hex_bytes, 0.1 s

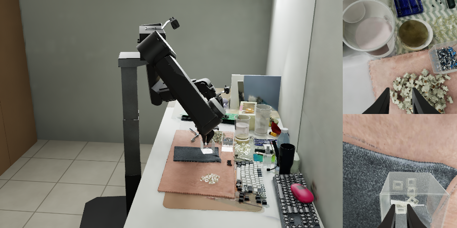R 164 749 1654, -3 100 6, 98 2 17, 12. L 263 670 1863, 54 82 -20, -34 0 -94, 24. Base. Camera 810, 0 34 94, 100 0 0

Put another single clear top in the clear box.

7F5810811800800800BB4800800800800800800C0A800800800
